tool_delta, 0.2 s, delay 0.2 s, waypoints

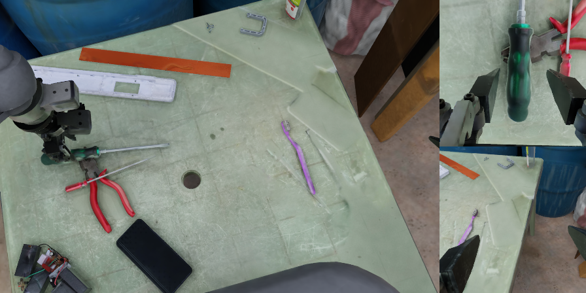R 403 673 296, -47 60 65, 81 -2 59, 88. L -314 841 312, 5 100 1, 16 0 -99, 48. Camera 916, 0 94 35, 100 0 0

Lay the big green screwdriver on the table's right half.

L494494530500500500501
